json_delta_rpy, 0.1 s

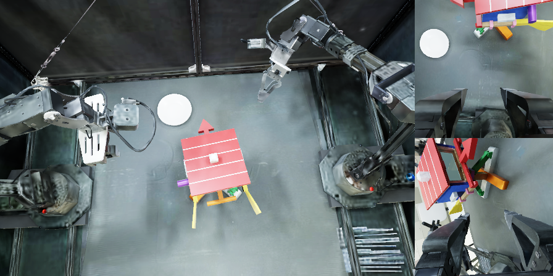R 213 -174 209, -61 55 -57, 55 -23 -80, 51. L 74 209 300, -2 -26 -97, -100 -6 4, 49. Camera -160 -4 981, 32 -1 -95, -7 -100 -1

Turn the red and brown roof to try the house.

{"right": {"grip": 0.77}, "left": {"position": {"x": 1.3, "y": 7.0, "z": -3.3}, "rotation": {"roll": 0.1, "pitch": -0.1, "yaw": 2.7}}}
